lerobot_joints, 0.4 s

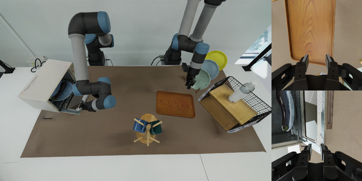R joints -174 -48 85 -102 -141 209, 630 -399 84, -17 -80 -57, 12 56 -82, 21. L joints -201 -90 129 -147 -86 79, 501 380 157, 32 -5 -95, -93 15 -32, 38. Camera 1036 -45 901, -56 3 -83, 4 100 2
{"right_j1.pos": -173.5, "right_j2.pos": -48.3, "right_j3.pos": 84.7, "right_j4.pos": -102.4, "right_j5.pos": -141.0, "right_j6.pos": 209.4, "right_grip.pos": 25, "left_j1.pos": -201.1, "left_j2.pos": -90.1, "left_j3.pos": 128.8, "left_j4.pos": -147.3, "left_j5.pos": -86.3, "left_j6.pos": 79.0, "left_grip.pos": 44}

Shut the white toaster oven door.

{"right_j1.pos": -174.1, "right_j2.pos": -47.5, "right_j3.pos": 86.1, "right_j4.pos": -105.4, "right_j5.pos": -141.3, "right_j6.pos": 208.5, "right_grip.pos": 71, "left_j1.pos": -201.1, "left_j2.pos": -90.1, "left_j3.pos": 128.8, "left_j4.pos": -147.3, "left_j5.pos": -86.3, "left_j6.pos": 79.0, "left_grip.pos": 44}
